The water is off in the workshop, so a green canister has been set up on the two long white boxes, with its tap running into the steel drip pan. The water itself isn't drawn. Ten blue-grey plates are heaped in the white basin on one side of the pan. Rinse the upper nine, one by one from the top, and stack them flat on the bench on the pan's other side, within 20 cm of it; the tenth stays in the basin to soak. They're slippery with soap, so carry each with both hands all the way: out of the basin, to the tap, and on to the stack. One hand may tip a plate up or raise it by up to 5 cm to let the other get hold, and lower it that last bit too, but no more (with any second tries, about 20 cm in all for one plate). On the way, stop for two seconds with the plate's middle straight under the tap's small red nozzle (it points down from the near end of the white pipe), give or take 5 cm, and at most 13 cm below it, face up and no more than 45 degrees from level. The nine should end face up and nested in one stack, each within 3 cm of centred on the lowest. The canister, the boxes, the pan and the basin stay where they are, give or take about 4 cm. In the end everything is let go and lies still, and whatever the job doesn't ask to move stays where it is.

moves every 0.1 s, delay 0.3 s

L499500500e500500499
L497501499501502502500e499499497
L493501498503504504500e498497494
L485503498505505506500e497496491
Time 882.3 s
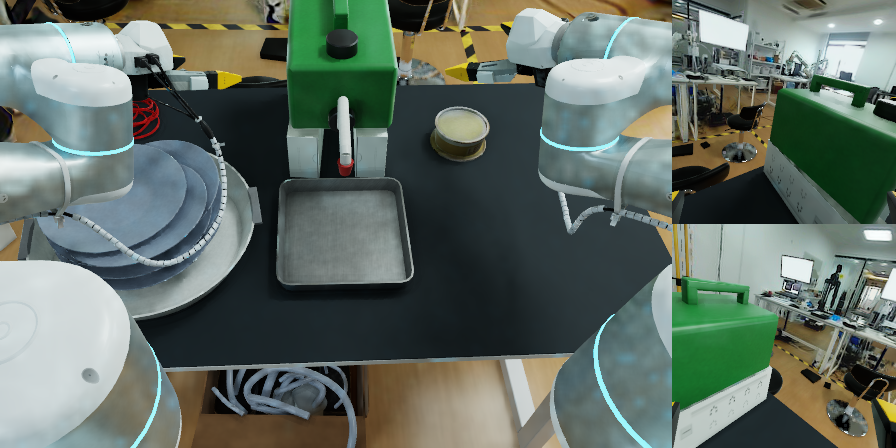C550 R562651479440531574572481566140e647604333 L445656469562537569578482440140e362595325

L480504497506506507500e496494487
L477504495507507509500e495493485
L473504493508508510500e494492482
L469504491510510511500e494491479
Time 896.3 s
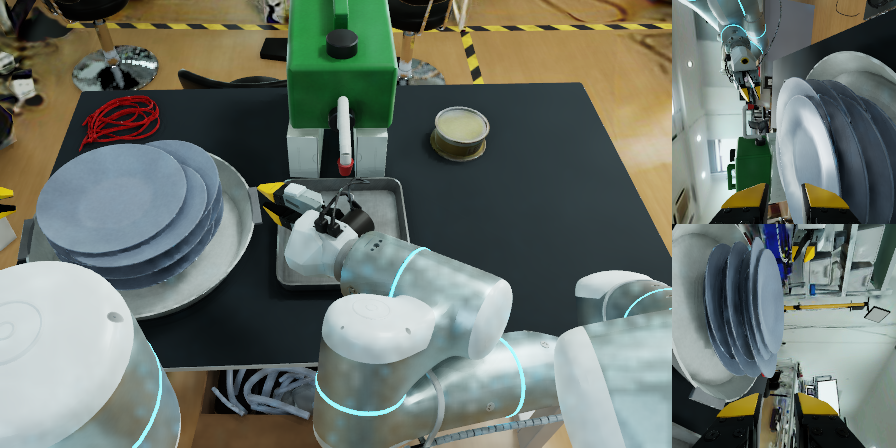C550 R471665398422524557482403516025e597673344 L376665396591525534476597494024e360594259

R491495502501496500500 L498505501
R491496501500495499500 L497505502500498500500
R489498500499493497500 L496505502
R485495501499491497500 L498505502501498499500
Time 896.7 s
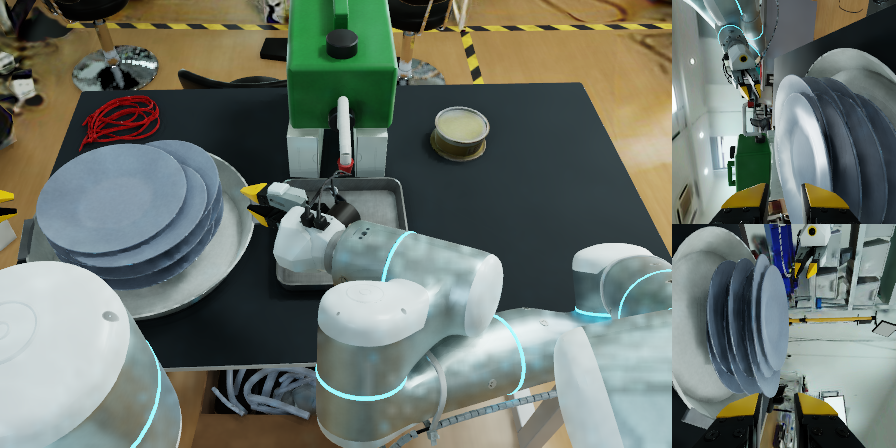C550 R465665397418527550478404516025e596667352 L375667396590524535477597493024e360596258

R484494501499491498500 L498506502
R491494502500495499500 L498504501
R491493502 L497504501
R487497500500499500500 L496505502500499499500
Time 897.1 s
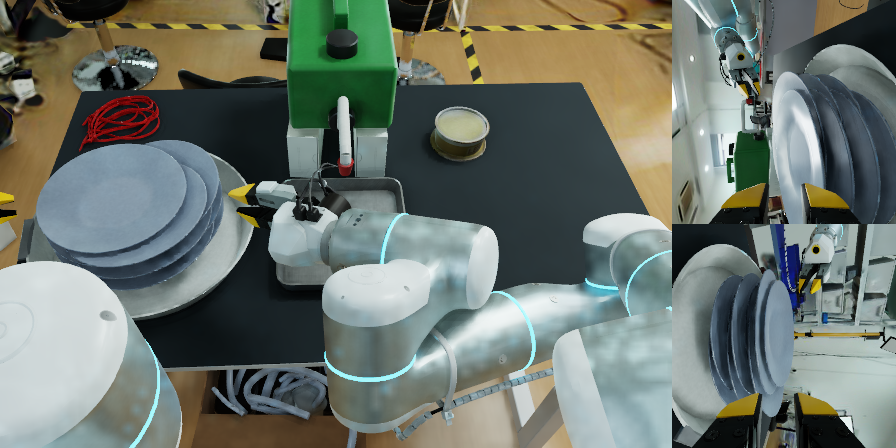C550 R460666396414532540473405516025e599659358 L375669396590523537477597493024e360597258

R484499501500498499500 L496507502
R485500502 L497507502
R485498502500499500500 L498506502500499500500
R486499501500499500500 L498505503
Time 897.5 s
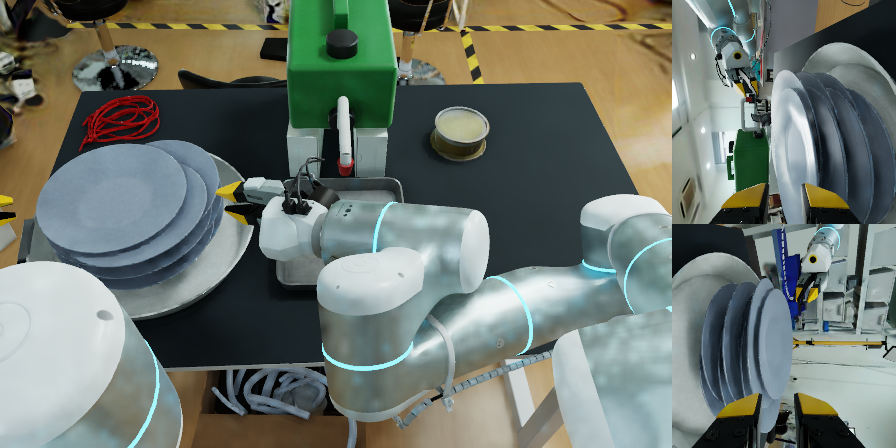C550 R456665396413532537472405515025e597656362 L374670397590523538478597493024e360598258

R488500501500499499500 L498505502
R488499501 L498505502
R490499502500499500500 L498505502
R493499502 L499504502
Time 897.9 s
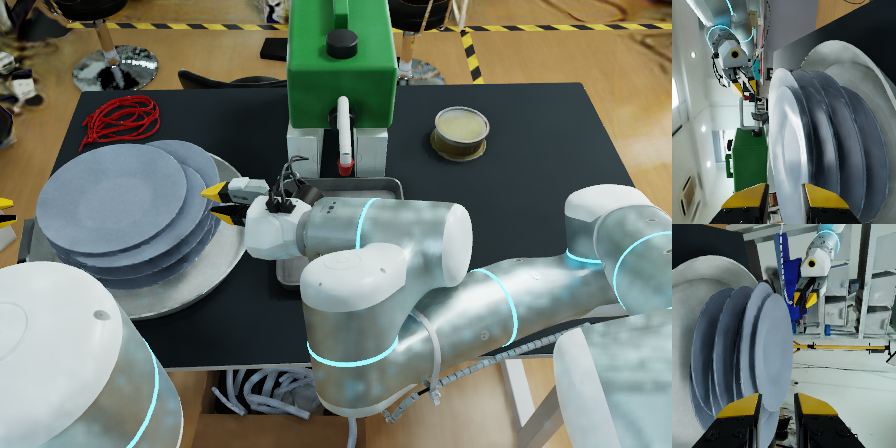C550 R450665396412533535470406515025e592654366 L373672397589523539478597493024e360600259

R494500503 L500504502
R493499502 L499504502
R493499502 L499503502
R494500502 L499503501
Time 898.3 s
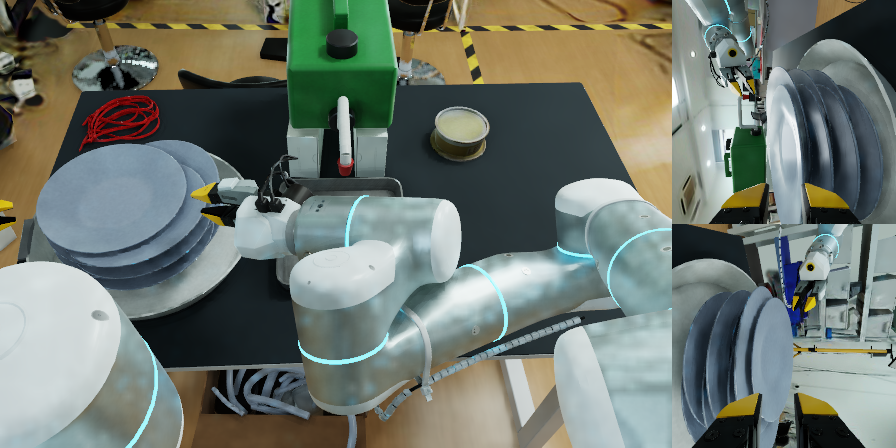C550 R446665395412534533470406515025e589654368 L372673397589523539478597493024e359600259

R494500503 L500503501500499499500
R495500503 L500503501
R496499503 L500503501
R496499502 L499503501
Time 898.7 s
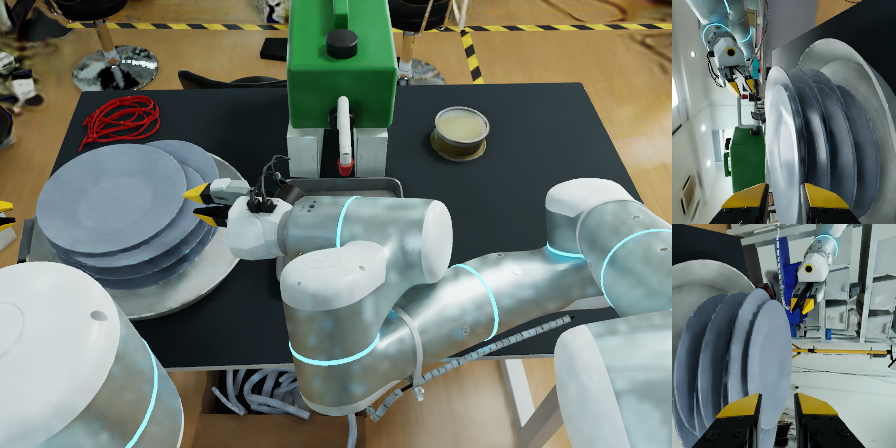C550 R444665395412533533470406515025e586654368 L371674397589523539478597493024e359601260

R496499502 L499503502
R496499502 L498503502
R496499503 L498502502
R496499503 L499502502
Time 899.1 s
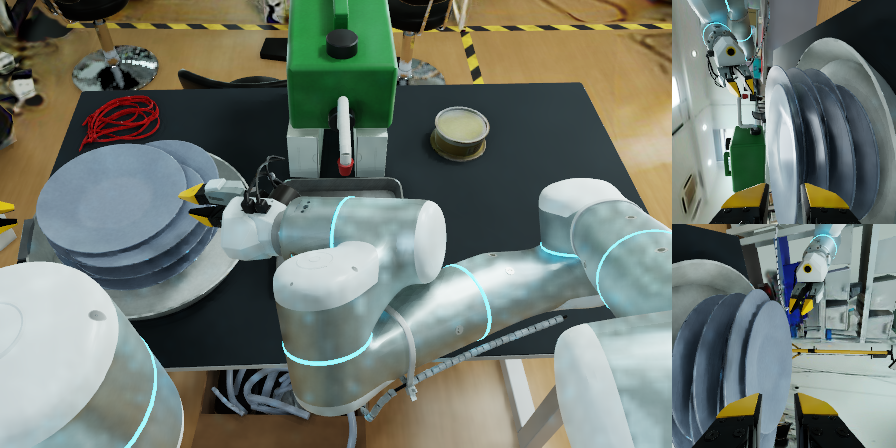C550 R442666395412534533470406515025e584655369 L372675397589522540479598493024e359602260

R496499503 L499502502
R497499502 L500503502
R497499502 L499502501
R496500503 L499502501
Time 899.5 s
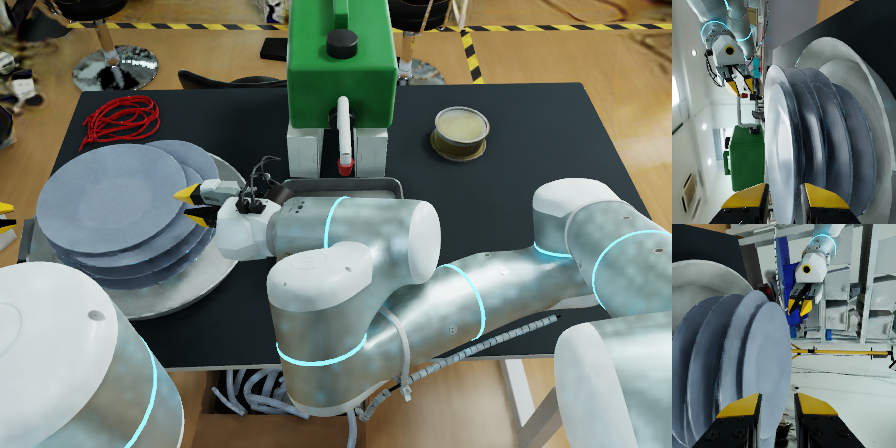C550 R440666395412534533470406515025e582655369 L371675397589522540479598493024e359602260

R497499503 L499502501
R499499503
R500498503
R500499503
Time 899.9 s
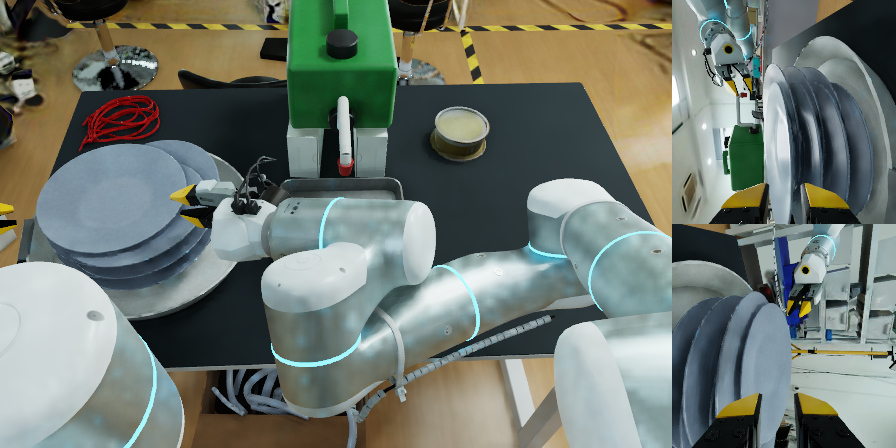C550 R439666395412534533470406515025e580656369 L371676398589522540479598493024e359602260

R500499503
R500499503
R500498502
R500498502
R500498502
R501499502
R501499502
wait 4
L505501502
L509502505
L513503506
L513503505
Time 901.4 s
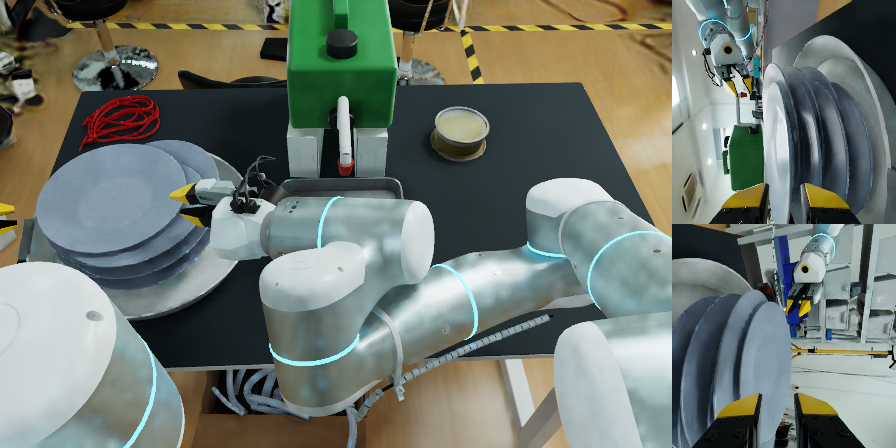C550 R439666395412534533470406515025e580656369 L371676398589522540479598493024e359603261

L512502504
L510502504
L509502504
L509502504500500499500
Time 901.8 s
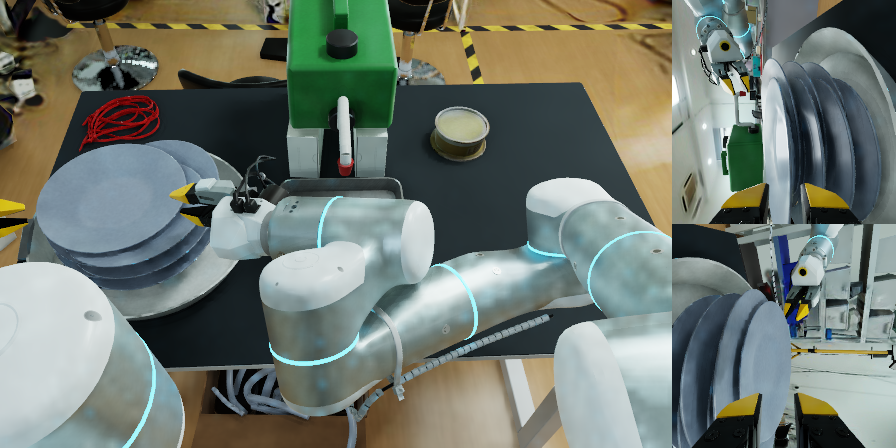C550 R439666395412534533470406515025e580656369 L374677400589522540479598493024e359604261

L508502503
L507502503
L506501503
L506501503
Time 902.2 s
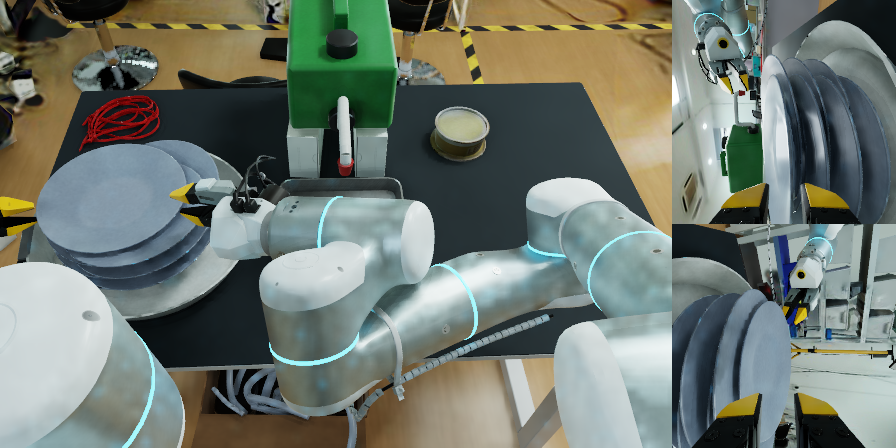C550 R439666395412534533470406515025e580656369 L377678401589521540480598493024e359604261

L506501502
L505501502
L505501502
L505501502
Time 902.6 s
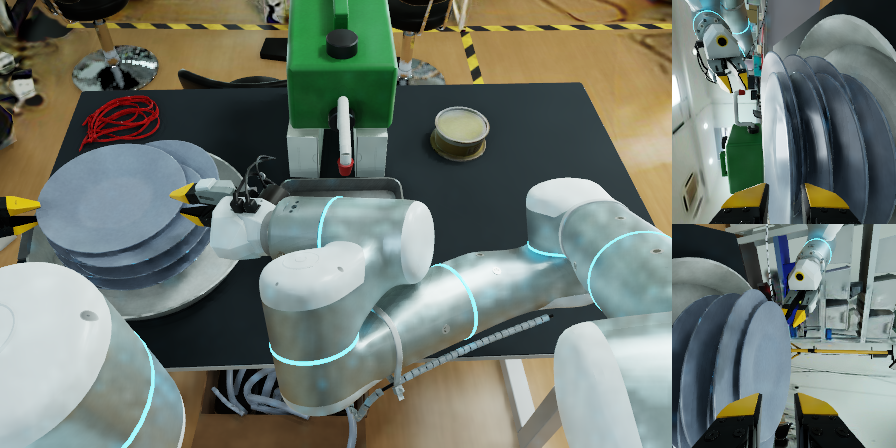C550 R439666395412534533470406515025e580656369 L379679402589521540480598494024e359605261

L505501502
L505501502
L505501502
L506501502
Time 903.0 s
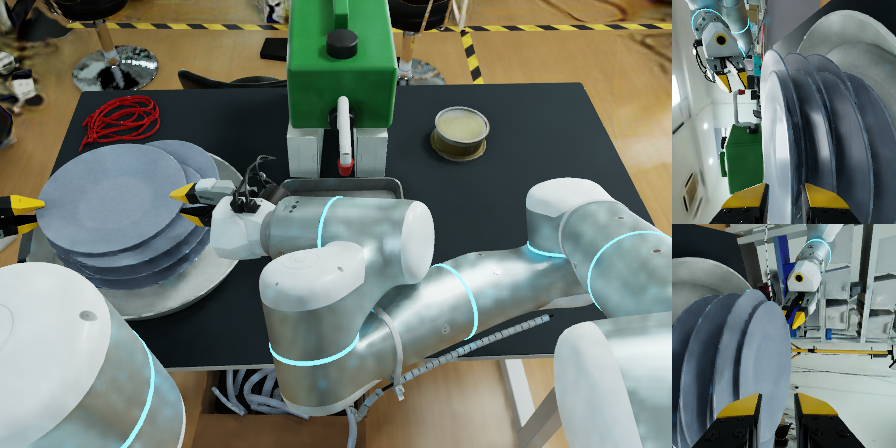C550 R439666395412534533470406515025e580656369 L381679403589521540480598494024e359605261

L505501502
L505501502
L503501501
L502501500
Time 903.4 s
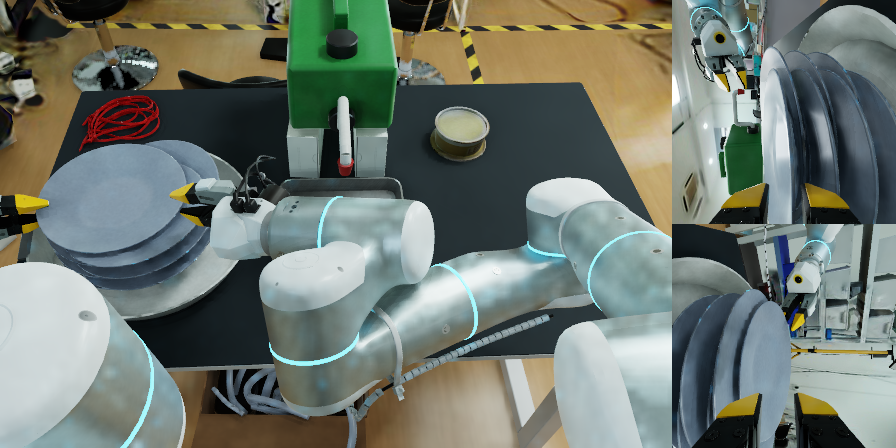C550 R439666395412534533470406515025e580656369 L382679404589521540480598494024e359606261

hold
hold
hold
hold
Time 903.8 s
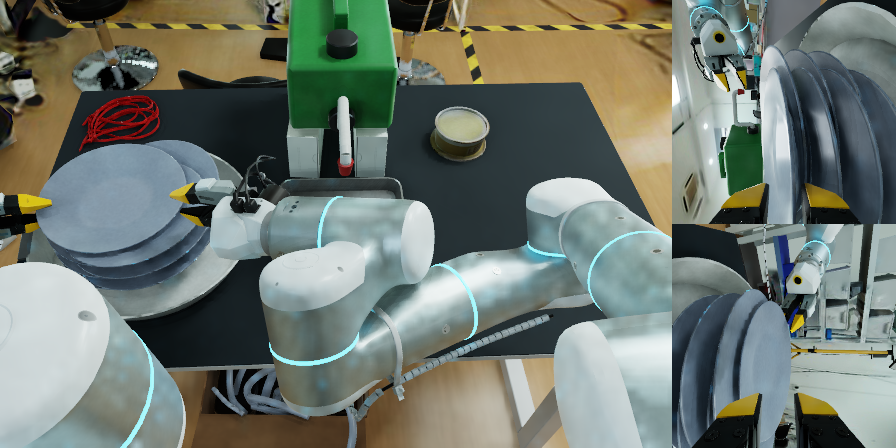C550 R439666395412534533470406515025e580656369 L383679404589521540480598493024e359606262

L501500500501500500476
L500499500501500500476
L500499500500500499489
L499497500
R497501501 L499491500
R495503502 L499486500500500501500
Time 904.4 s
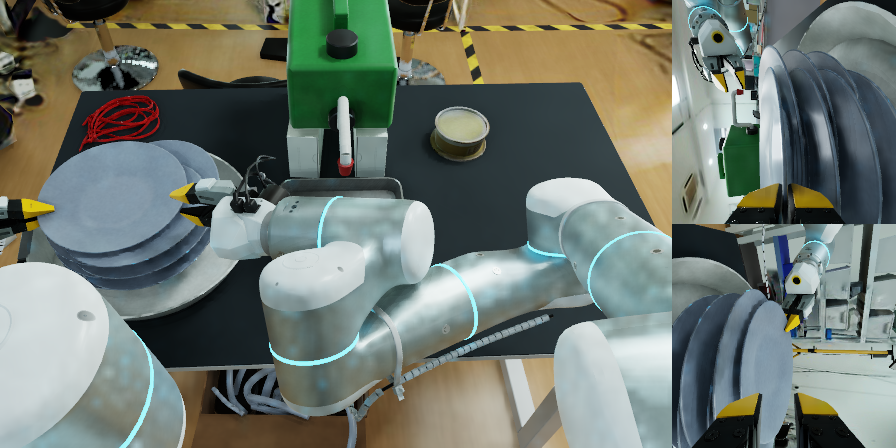C550 R439666395412534533470406515025e580656369 L383680404589521540480598493004e359606261

R494504502 L499481500
R494505501 L498479501500500501497
R493505501 L497480501
R494505501 L497482501
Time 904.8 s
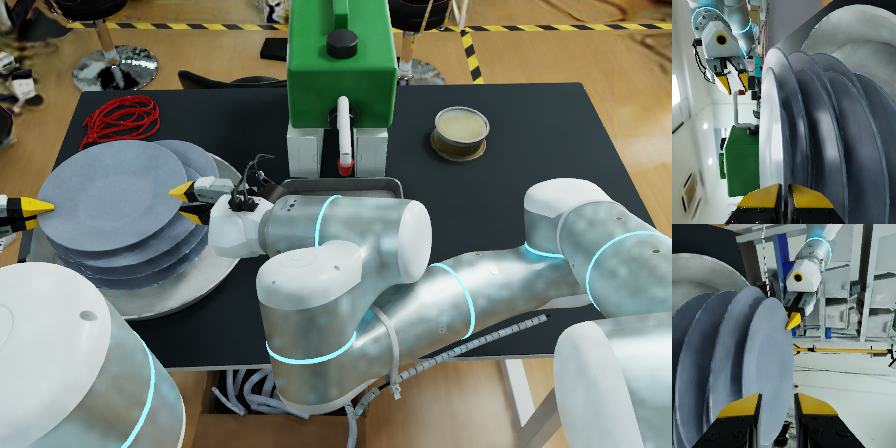C550 R438666396412533534470406515025e579656369 L384678404589521540480598492004e359605261

R495504500 L498486501500500501497
R494504500 L499490501
R491505501 L499493501
R491505501 L498496501
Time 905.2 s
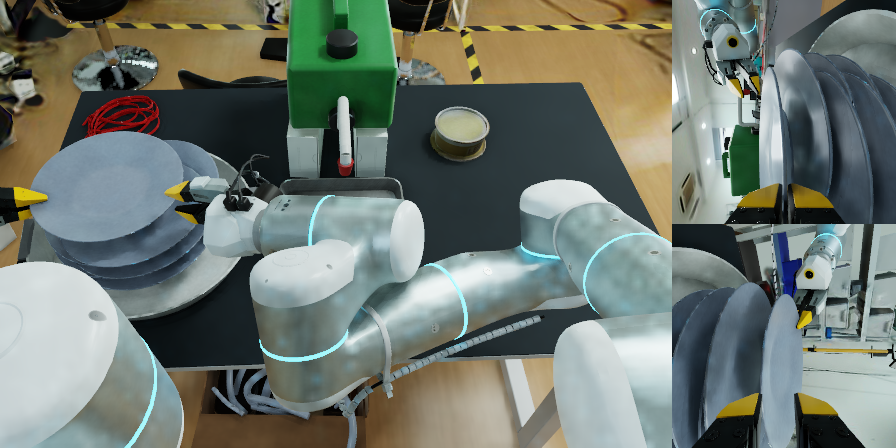C550 R436667398412533534470406515025e577657369 L383673404589522540479597491004e359601260

R491505501 L498496501
R492504500 L498497501
R493504501 L498497501
R493504500 L498497501
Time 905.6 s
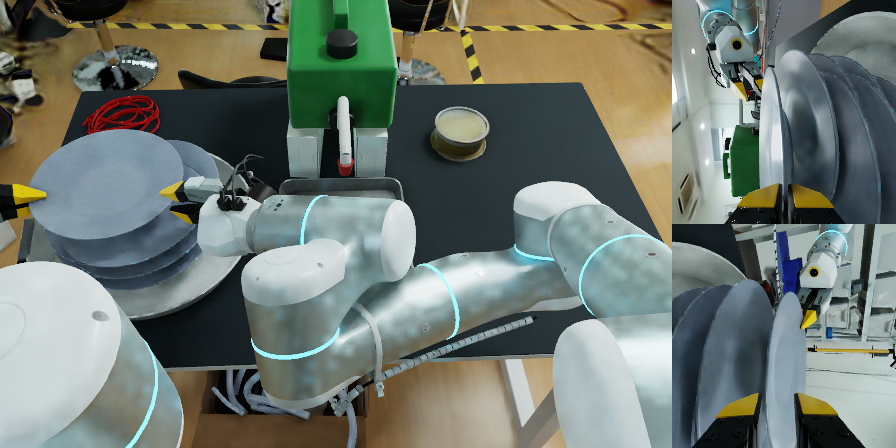C550 R433668399412533534470406515025e575657369 L383672404589523539479597491004e359600260

R494503500 L498497501
R494503500 L499497500
R495503500 L499498500
R495503500
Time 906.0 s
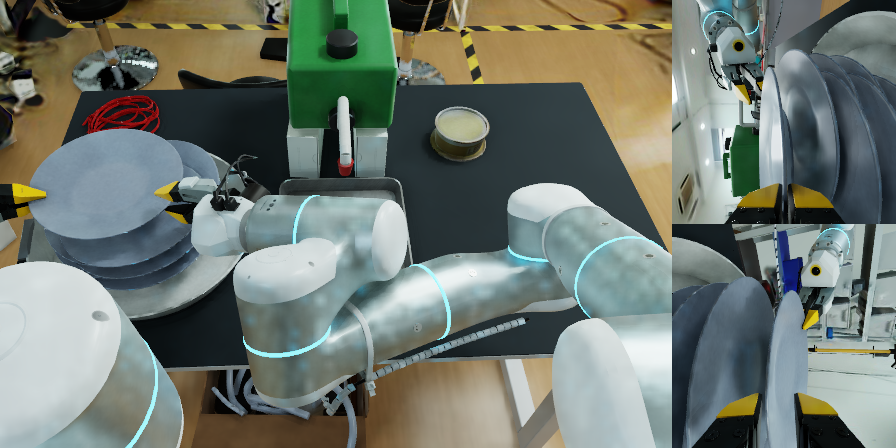C550 R431669399412533534470406515025e573658369 L383671404589523539479597491004e359600260

R495503499
R494503499
R494503499
R495503499
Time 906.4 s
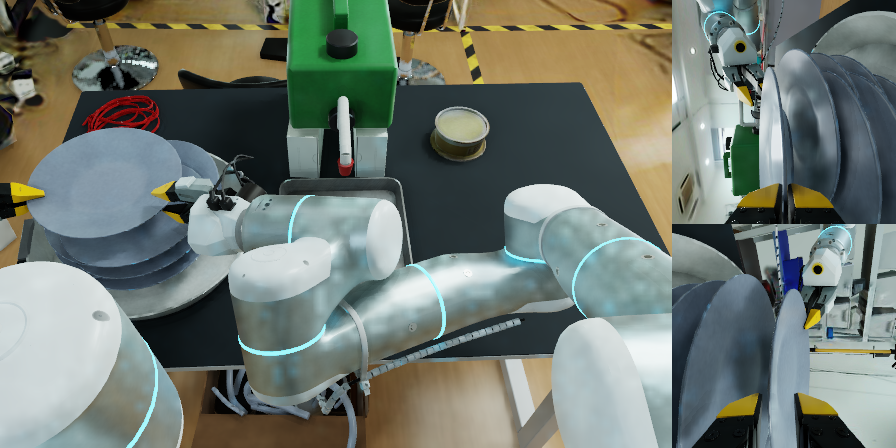C550 R430670400412533534470406515025e572659369 L383671404589523540479597492004e359600260

R495503499
R495503499
R495503499
R495503499
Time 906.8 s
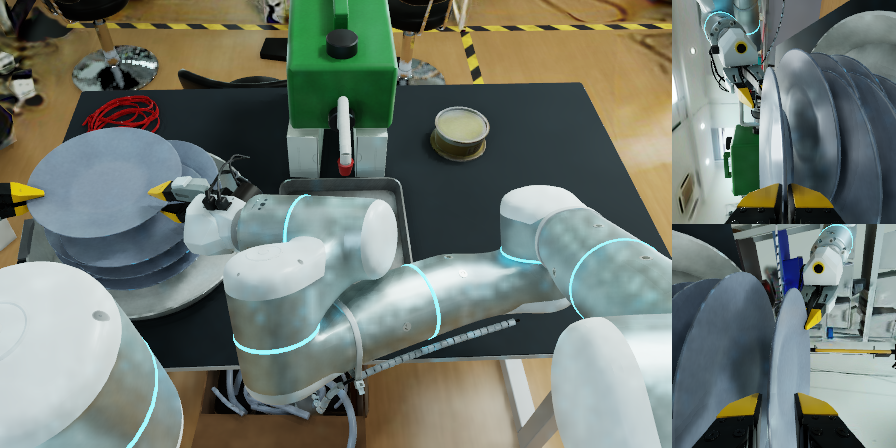C550 R428670401412533534470406515025e571659369 L383671404589523540479597492004e359600260

R496503499
R498502498
R499502498
R498502497
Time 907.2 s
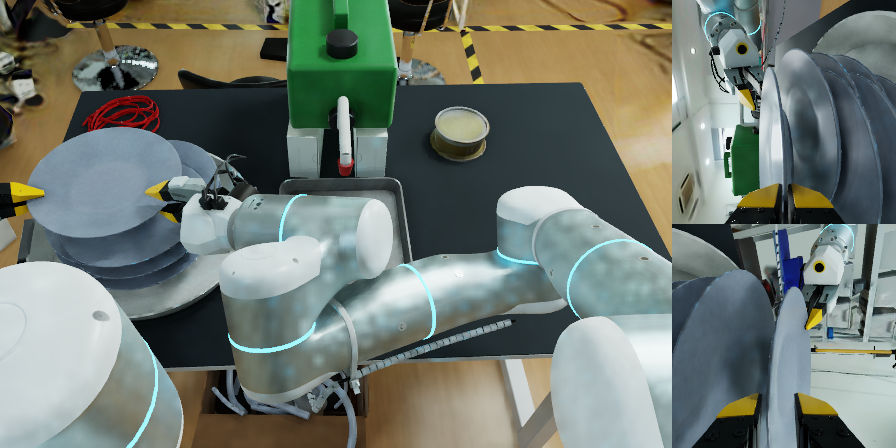C550 R427671401412533534470406515025e570659369 L383671404589523540479597492004e359600260

R498502497
R499502498
R499502498
R499502498
R499501498
R499501498
R499501498
R499501498
R499501498
R499501498
R499501498
hold
R499500499500499499475
R499500499500499499475
R499497500501500500488
R500498499 L500499500
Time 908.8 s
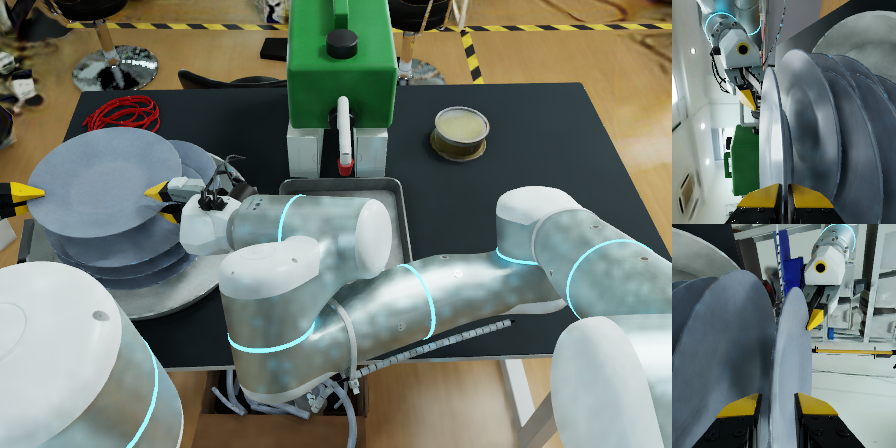C550 R427671401412534534470406515019e570659369 L383671404589523540479597492004e359600260

R506499499 L506499500
R512500499 L512500499
R515501498 L516500498
R515501498 L516500498
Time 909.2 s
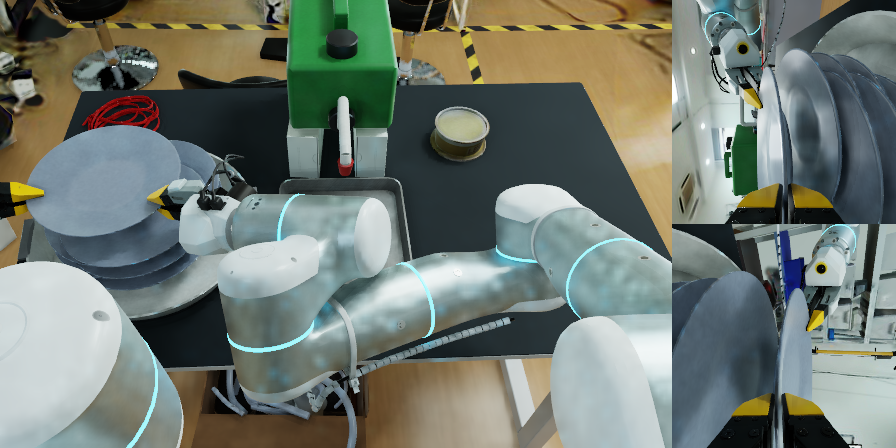C550 R427671401412534534469406515005e570659369 L383670404589523540479597492003e359600259

R515501498 L516501498
R516501498 L517501498
R516501497 L517501497
R516501497 L516501497
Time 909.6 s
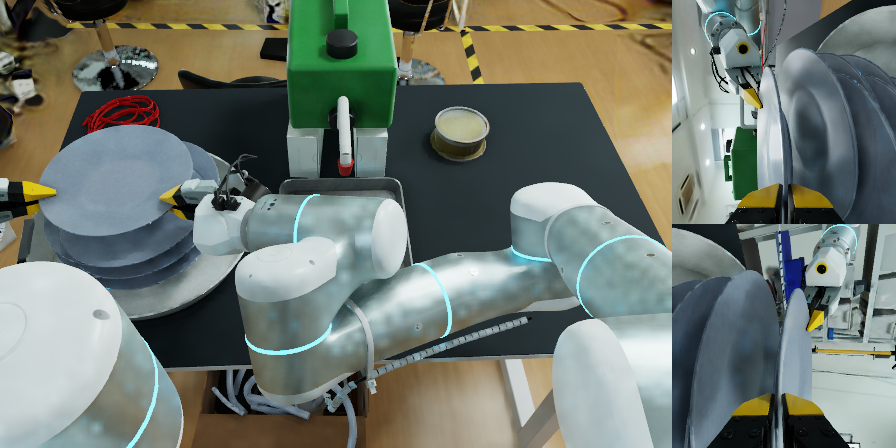C550 R432670401412534534469406514005e575658369 L388670404589523540479597492003e360600258

R510501498 L511501498
R510501498 L511501498
R513501498 L514501498
R516501498 L517501498
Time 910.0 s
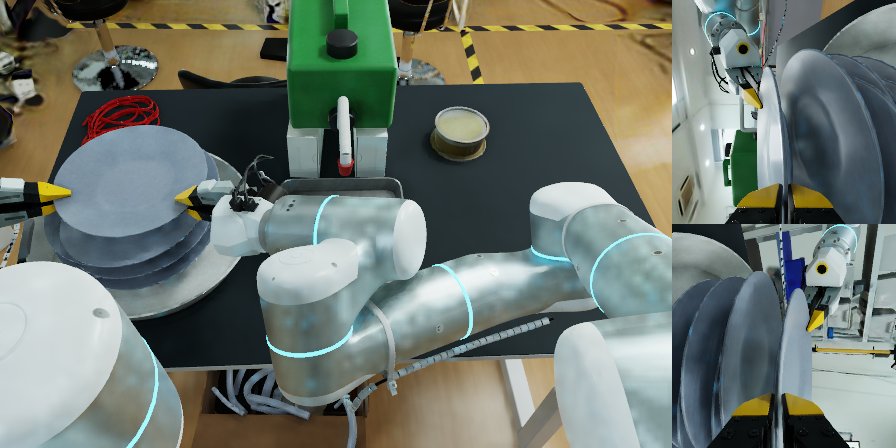C550 R438670400412534534469406514005e582656368 L394670403589523539479597492003e360600256

R516501498 L517501498
R516501498498500500496 L517501498
R516501498 L517501497
R515500498 L516501497
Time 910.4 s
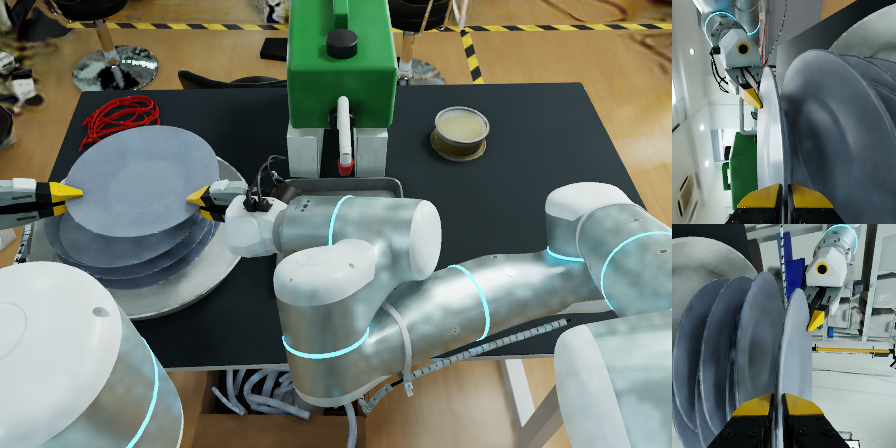C550 R443670400412534534469406514005e587655367 L399670403589523540478597492003e361600255

R515500498 L516501498
R511501498 L512501498
R511501498 L512501498499500499497
R513501498 L514501498
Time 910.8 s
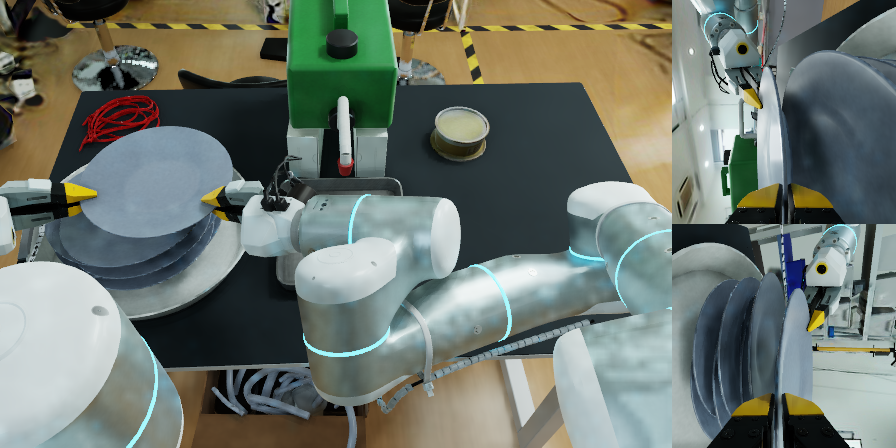C550 R449670400412534533469406515005e594653366 L405670403589523540478597492003e361600254

R516501498 L517501498
R516501498 L517501498
R516501498 L517501498
R516501498 L517501498
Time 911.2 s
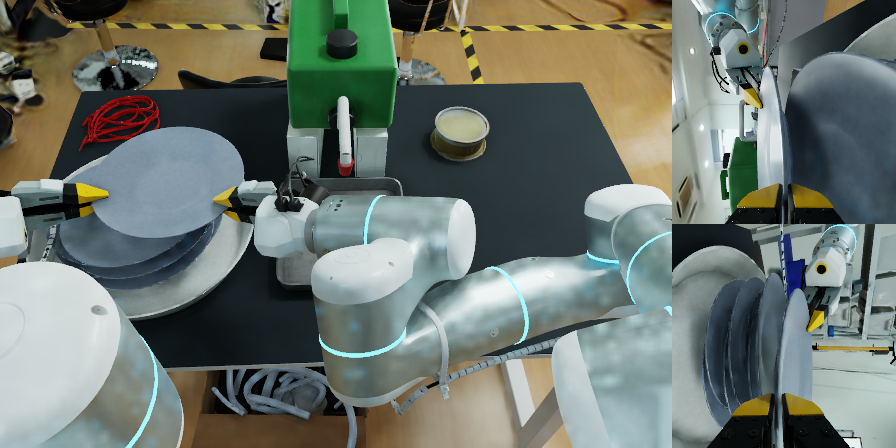C550 R453670399412534533469406515005e599652363 L410669402589523539479597491003e362600253

R516501498 L517501498
R516501498 L517501497
R512501499e516499488 L513501498e500497501
R512501499500499501496e517499487 L513501498e500496501
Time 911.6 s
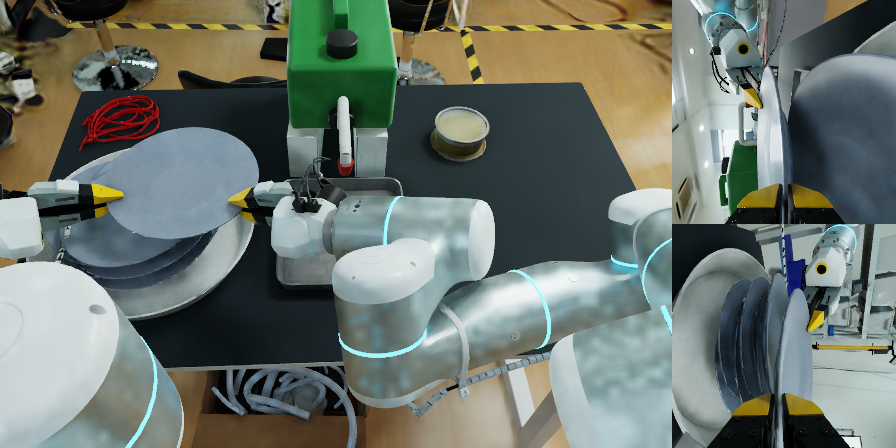C550 R459670399412534533469406515005e606651360 L416669402589523539479597491003e362601252

R514501499 L515502498
R518502499 L519501498
R517501499 L518501498
R517501499 L518501498
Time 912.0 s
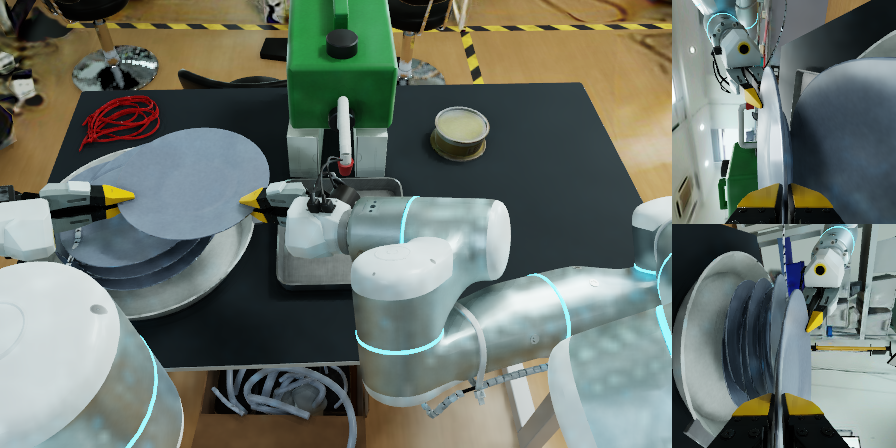C550 R464670399411533532470406515005e612650356 L420669402589523540479597491003e362601252

R517502499 L518502498499499499497
R517502499 L518501498
R517501499500500501497 L518501497
R517501499 L518501497
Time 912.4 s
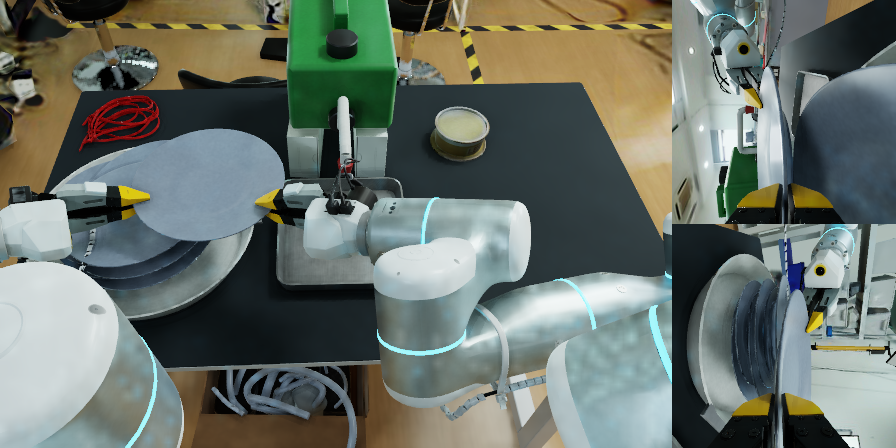C550 R470670398411533532470406515005e620647351 L426670401589523540479597491003e362601252

R518502500 L518501497
R517502500e520486484 L518501497
R517502500e520485484 L518501497500499500497
R518504500500499499497 L518502497
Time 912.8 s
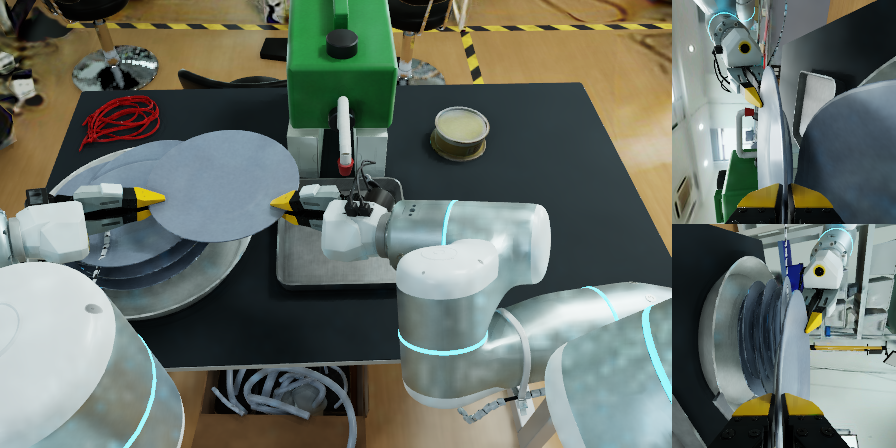C550 R476670398411532532471405514005e627645344 L432670401589523540479597490003e362603252

R518503500 L519501497e499501503
R518502501e517491478 L519501497e498500504
R518502501 L519501497
R512501500 L513501498
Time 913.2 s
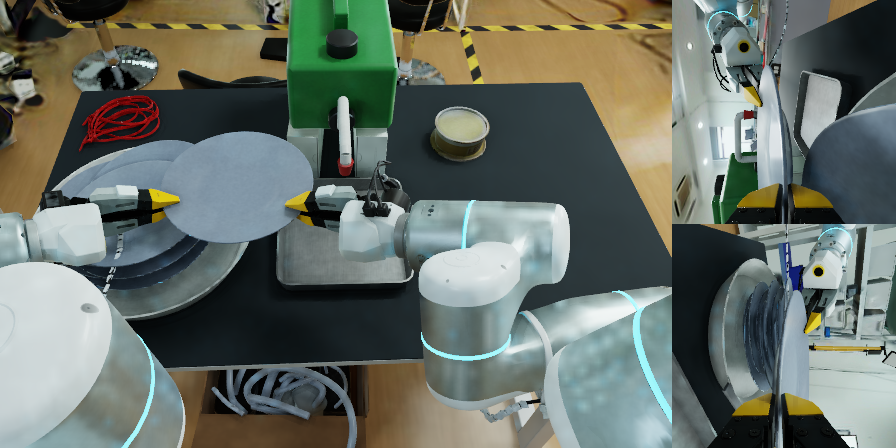C550 R482670397410532531471405514004e634640339 L438670400588523542479597490003e362604251

R513501501500500501497 L514500498
R515501502 L515500498
R520502502 L520500497500500500497
R519501502 L520500498
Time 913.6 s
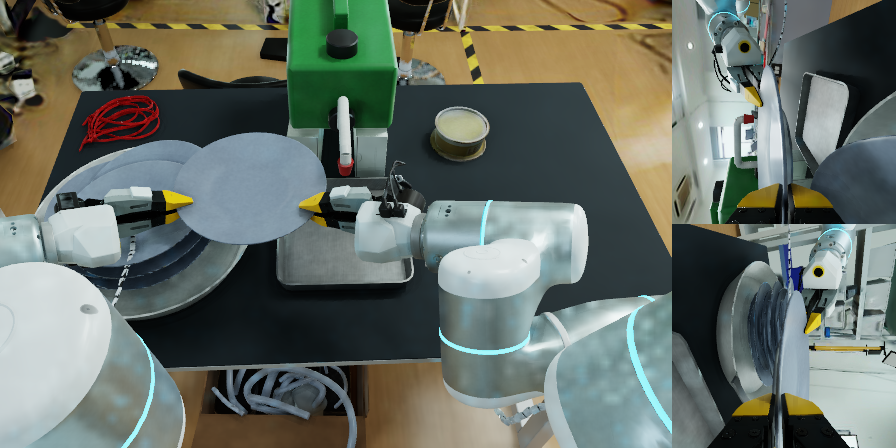C550 R487670397410532530471405514004e639636332 L443670400588523542479597490003e362605253

R519501502 L520500498
R519501502 L519500498500500499497
R519501502 L519500497
R519501502500500500497 L519500497
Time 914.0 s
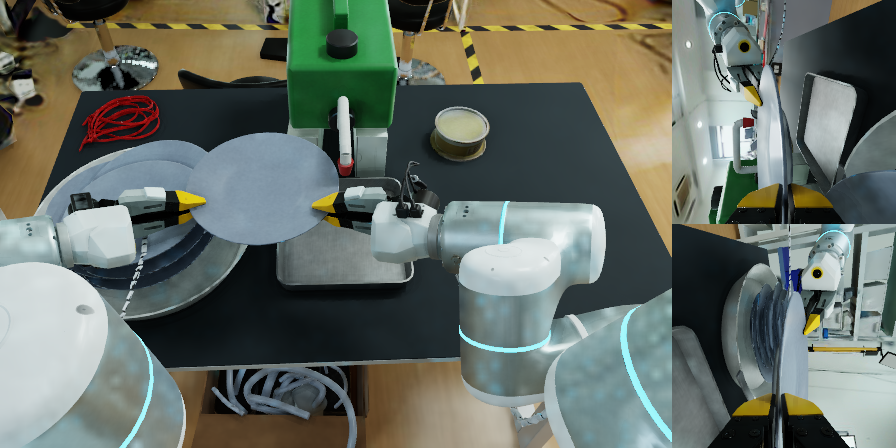C550 R492670397410531530472405513004e644632325 L449670400587523542479597490003e362607253

R513501503 L514499498
R514502503 L515500498500500500497
R516503503 L516501498
R519504503 L520502498
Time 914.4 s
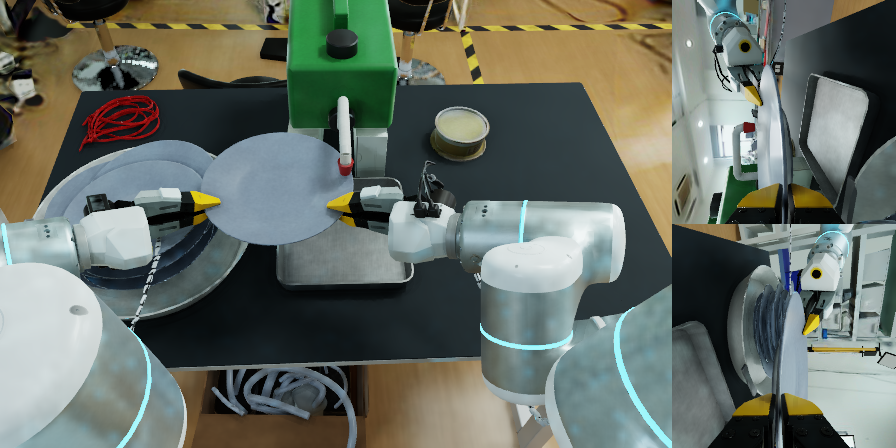C550 R498669397409530529472405513004e649626318 L454670399587523543479597490003e361609255

R519503503 L520502498
R519503503e507490474 L520502498500500499497
R519503504500500499497e507491473 L520502498
R521507503 L520502497
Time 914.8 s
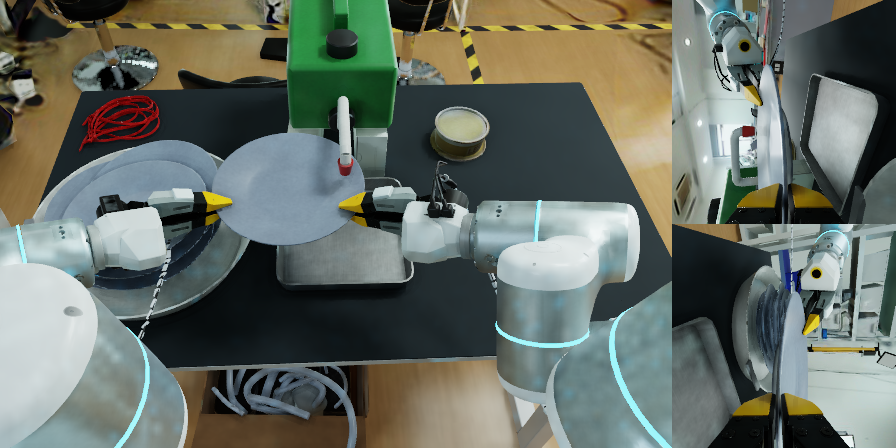C550 R503670397409530529472405513004e651622312 L459670399587523544479597490003e361612257

R521506503 L521502497
R520505504 L520502498
R518506504 L519503498
R517507504 L518503498
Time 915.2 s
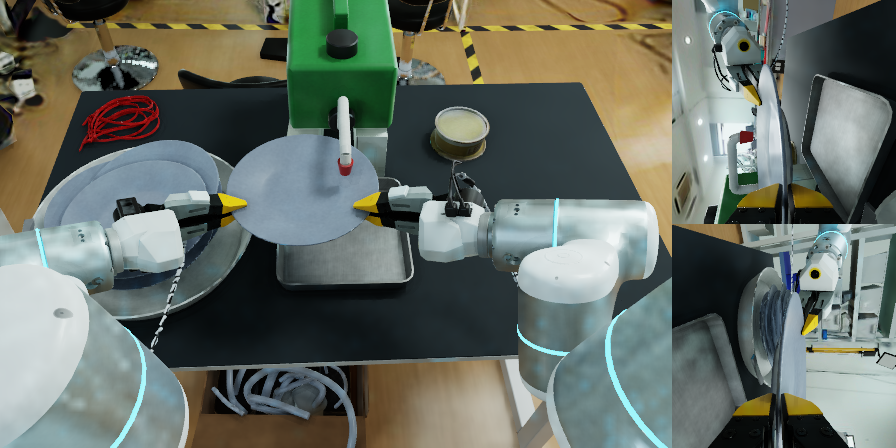C550 R508670397409530528472405513004e654618303 L465671399587523544480597490003e361616260

R516506504 L517502498500500500497
R515505504 L516502498
R514505503 L515501498
R513505503 L513502498
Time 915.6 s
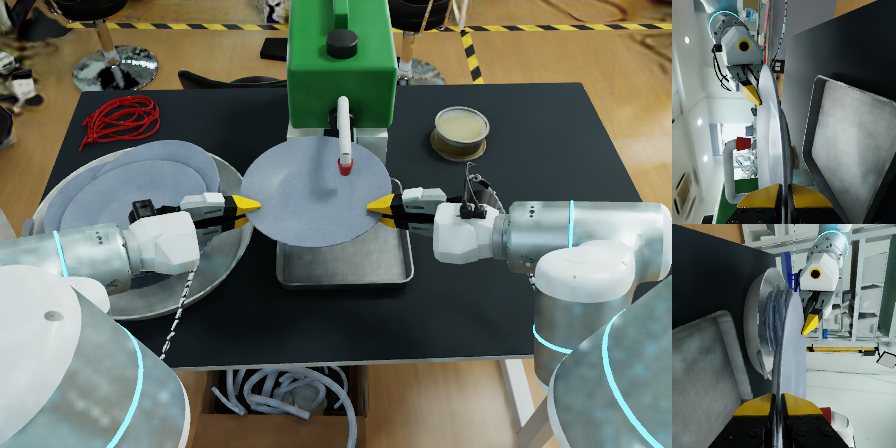C550 R513671397409530528472405513004e655615297 L470672399586523545479597490003e360620263

R512504503 L512501498
R511504503 L512501498
R510504503 L511501498
R510504503500500500497 L510501498
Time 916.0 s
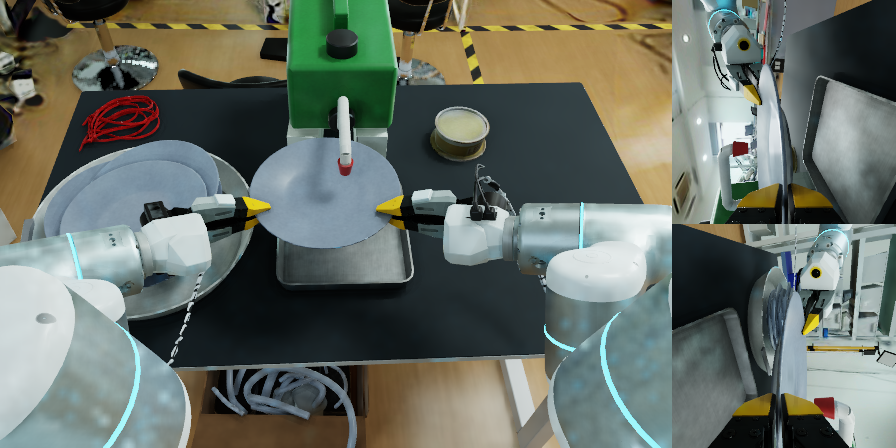C550 R517672397409530528472405513004e655613293 L473673400586523545479597490003e360623266

R509504503 L510501498
R509503503 L509500498
R508503503 L509500498
R508503503 L508500498
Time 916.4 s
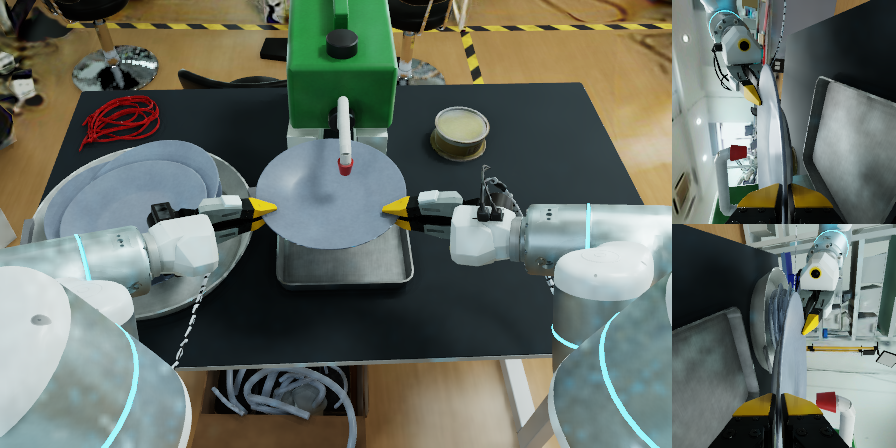C550 R519673398409530527472405512004e656612291 L476673400586523545479597490003e360625268

R508503503 L509500498
R507503502e499502493 L507500498
R507503502e499503493 L508500498
R507504503 L508500498
